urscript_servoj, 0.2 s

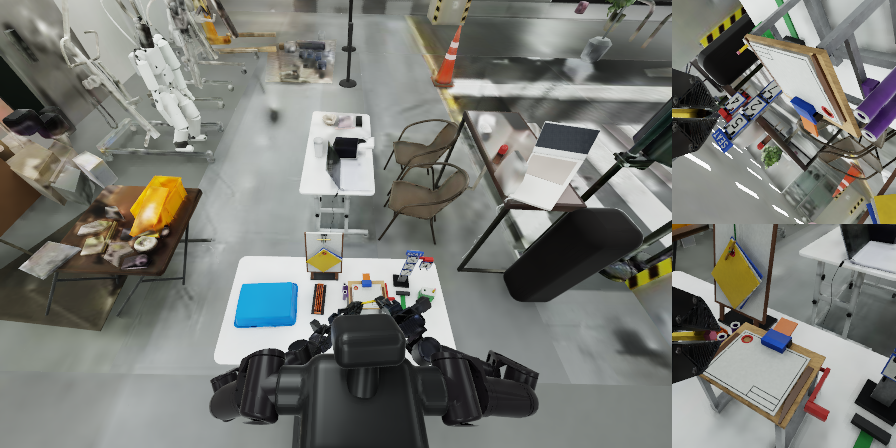R joints -4 -61 51 -144 -116 -39 -47, 374 -132 313, 64 31 -70, -59 -40 -71, 8. L joints -1 38 -55 -115 154 -13 -8, 372 -52 269, 70 -68 -20, 59 39 71, 8. Camera -81 67 1420, 62 -1 -79, 1 -100 2
servoj([-0.0720, -1.0696, 0.8945, -2.5158, -2.0304, -0.6772, -0.8154]) # right
rq_move(234) # right
servoj([-0.0182, 0.6555, -0.9651, -2.0017, 2.6913, -0.2216, -0.1432]) # left
rq_move(234) # left

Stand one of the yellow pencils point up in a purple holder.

rq_move(255) # right
servoj([-0.0189, 0.6555, -0.9664, -2.0009, 2.6886, -0.2216, -0.1457]) # left
rq_move(255) # left
